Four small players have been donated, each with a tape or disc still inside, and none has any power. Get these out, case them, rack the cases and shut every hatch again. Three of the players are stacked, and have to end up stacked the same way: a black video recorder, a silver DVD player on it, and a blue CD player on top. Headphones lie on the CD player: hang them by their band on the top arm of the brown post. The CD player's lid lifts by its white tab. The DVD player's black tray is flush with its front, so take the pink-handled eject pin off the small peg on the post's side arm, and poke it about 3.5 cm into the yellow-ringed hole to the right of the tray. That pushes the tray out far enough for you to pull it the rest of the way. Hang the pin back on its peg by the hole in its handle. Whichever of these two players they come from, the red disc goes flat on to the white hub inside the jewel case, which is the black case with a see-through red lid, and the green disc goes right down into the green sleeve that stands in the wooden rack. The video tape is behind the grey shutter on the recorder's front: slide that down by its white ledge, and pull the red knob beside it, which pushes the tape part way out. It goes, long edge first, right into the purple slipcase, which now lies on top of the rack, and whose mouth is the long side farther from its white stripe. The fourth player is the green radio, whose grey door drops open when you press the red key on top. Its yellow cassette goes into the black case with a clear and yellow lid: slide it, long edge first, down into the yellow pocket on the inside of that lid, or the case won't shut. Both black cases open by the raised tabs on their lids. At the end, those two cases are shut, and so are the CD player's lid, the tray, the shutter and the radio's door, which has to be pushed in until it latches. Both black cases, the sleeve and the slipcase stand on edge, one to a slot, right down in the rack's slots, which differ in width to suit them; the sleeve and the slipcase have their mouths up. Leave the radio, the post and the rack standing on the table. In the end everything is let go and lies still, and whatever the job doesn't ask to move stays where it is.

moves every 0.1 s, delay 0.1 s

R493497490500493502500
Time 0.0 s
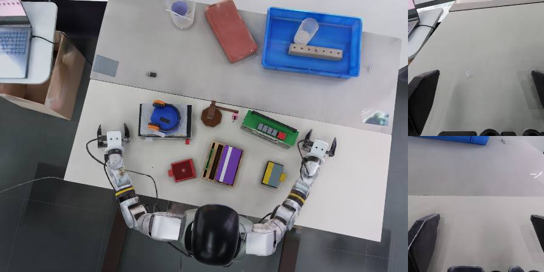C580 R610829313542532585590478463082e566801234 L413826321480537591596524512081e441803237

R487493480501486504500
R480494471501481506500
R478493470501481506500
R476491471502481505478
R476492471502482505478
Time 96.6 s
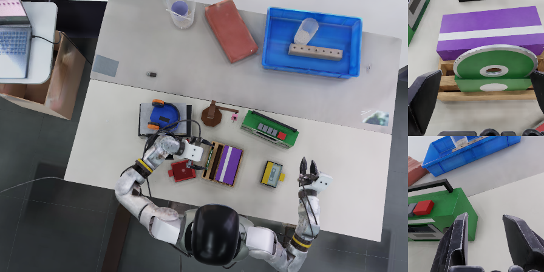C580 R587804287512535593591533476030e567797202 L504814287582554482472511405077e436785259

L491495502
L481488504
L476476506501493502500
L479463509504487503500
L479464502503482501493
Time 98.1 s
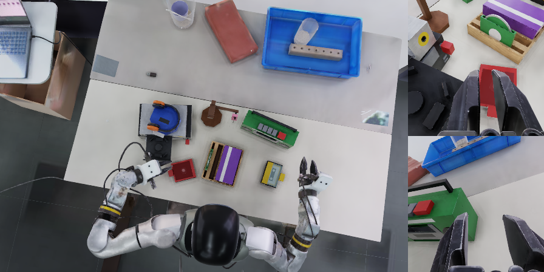C580 R587804287512535593591533476030e567797202 L467802279575551542548501412001e425768218

L475508499500483500500
L480508501500486500500
L483508502500488500500
L486508504500490500500
L488508504500492500500
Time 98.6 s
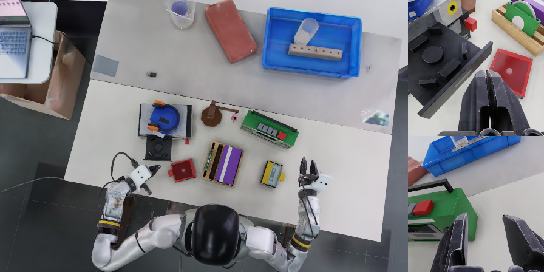C580 R587804287512535593591533476030e567797202 L460805279567551555563500423000e427770210

L490507504500493500500
L491505504500494500500
L491504504500494499500
L491505503500494499500
L492504503500494499500
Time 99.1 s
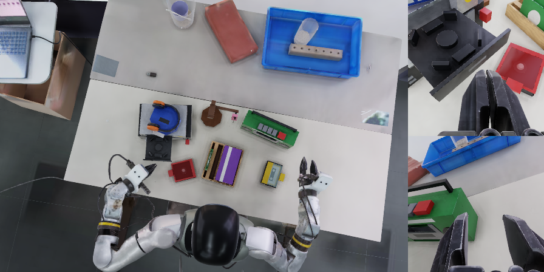C580 R587804287512535593591533476030e567797202 L457807281563551559569499428000e428771209

L495502502501496500500
L497501501
hold
hold
hold
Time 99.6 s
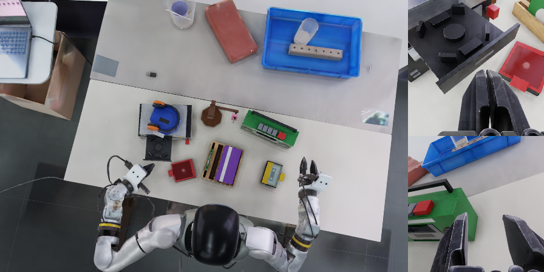C580 R587804287512535593591533476030e567797202 L456808281561550561571499430000e428772208

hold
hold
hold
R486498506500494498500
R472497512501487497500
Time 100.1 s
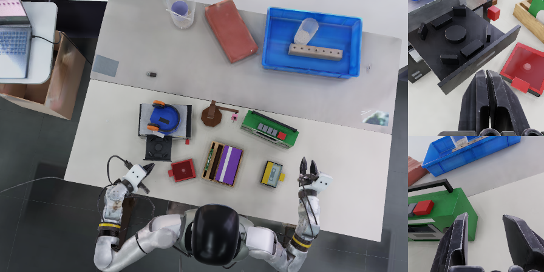C580 R587804287511535593591533477030e567797203 L456808281561550562571500430000e428772208

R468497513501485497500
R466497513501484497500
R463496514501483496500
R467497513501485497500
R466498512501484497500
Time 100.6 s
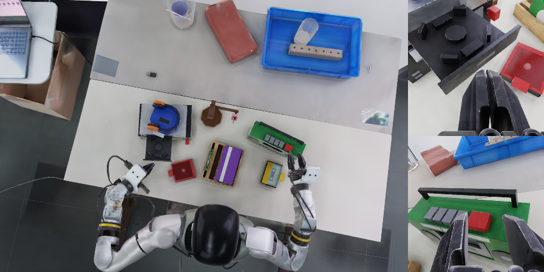C580 R572802293490532594596529500030e570797207 L456808281561550562571500430000e428772208

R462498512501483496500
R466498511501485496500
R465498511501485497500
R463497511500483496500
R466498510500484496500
